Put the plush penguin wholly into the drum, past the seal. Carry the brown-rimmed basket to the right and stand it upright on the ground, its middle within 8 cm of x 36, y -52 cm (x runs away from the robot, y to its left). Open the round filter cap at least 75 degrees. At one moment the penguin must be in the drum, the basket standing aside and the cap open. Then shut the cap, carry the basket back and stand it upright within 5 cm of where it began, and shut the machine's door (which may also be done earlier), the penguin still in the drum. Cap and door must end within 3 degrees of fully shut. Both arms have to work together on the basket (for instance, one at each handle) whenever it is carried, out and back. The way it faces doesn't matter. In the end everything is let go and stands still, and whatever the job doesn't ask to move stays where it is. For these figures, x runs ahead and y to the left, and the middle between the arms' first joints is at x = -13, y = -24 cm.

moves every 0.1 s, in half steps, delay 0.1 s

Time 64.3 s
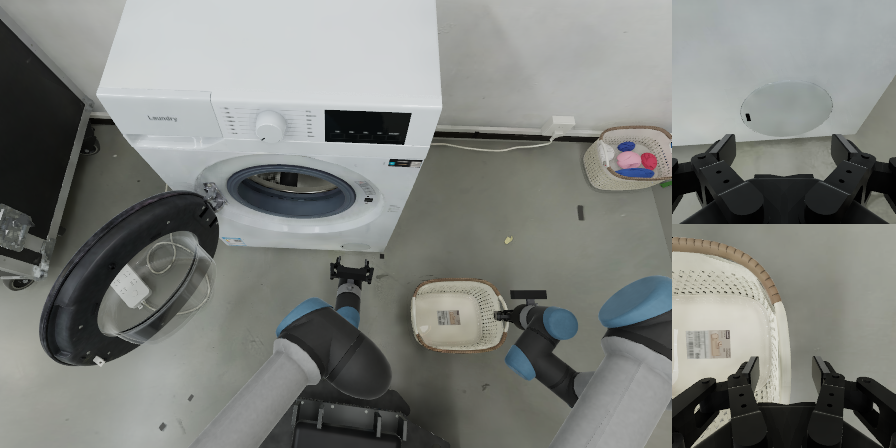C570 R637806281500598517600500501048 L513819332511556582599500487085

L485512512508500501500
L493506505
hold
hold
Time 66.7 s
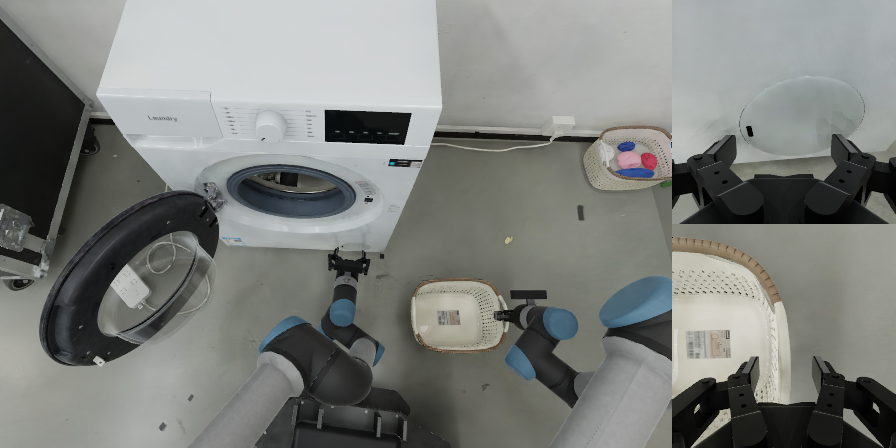C570 R637806281500598517600500501048 L514825341511553584599501487085

L518498500
L518498500
L516496500
L516496500
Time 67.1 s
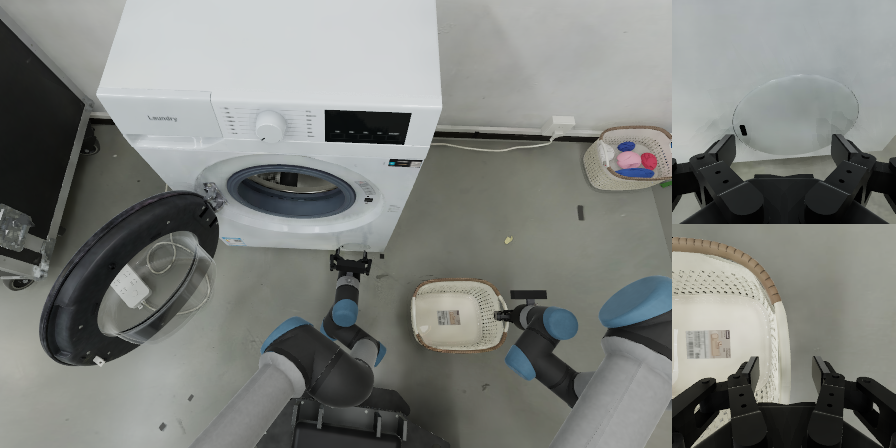C570 R637806281500598517600500501048 L515826341510553584599501488085

L516496500
L514496500
L514496500
L514496500
L514496500
L514496500
L516496500
L518496500
L518496500
L518496500
L518496500
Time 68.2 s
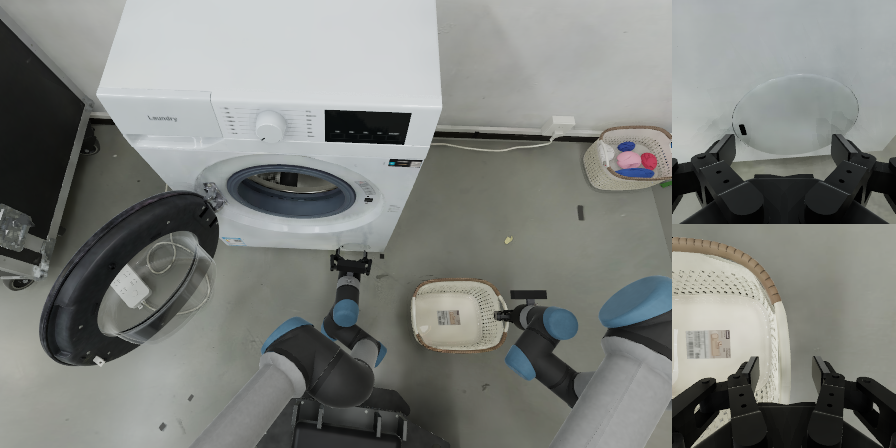C570 R637806281500598517600500501048 L515826341509553584599501488085

L518496500
L518496500
L518496500
L518496500
L518496500
L520494495
L519494489
L520494483
L519494479
L521492473
L522492469
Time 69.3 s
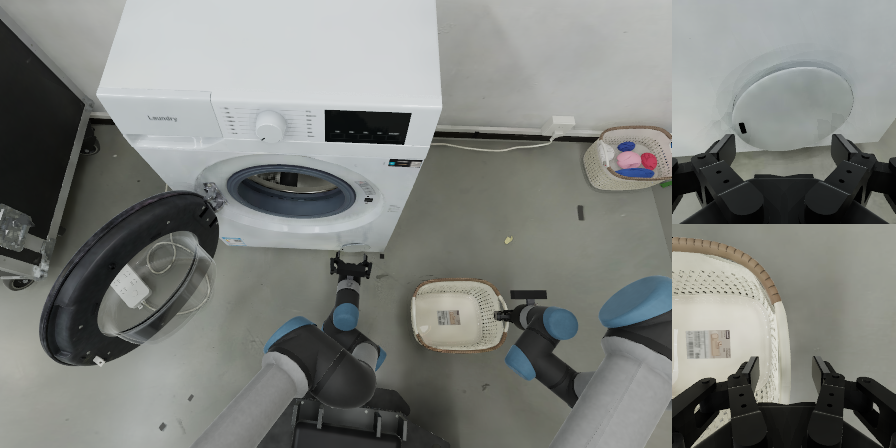C570 R637806281500598517600500501048 L515826337510553584599501488085

L526490466
L528490466
L528490470
L527490474
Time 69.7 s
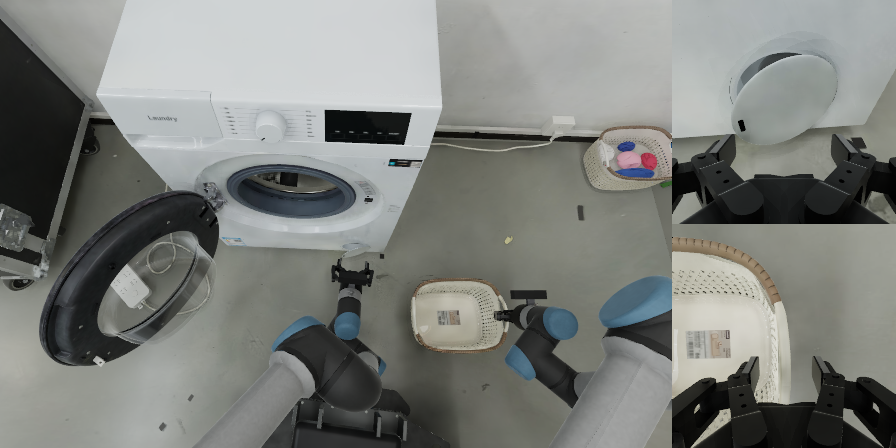C570 R637806281500598517600500501048 L517826331510553584599501488085

L509490489
L492488499
L487488524
L491488541
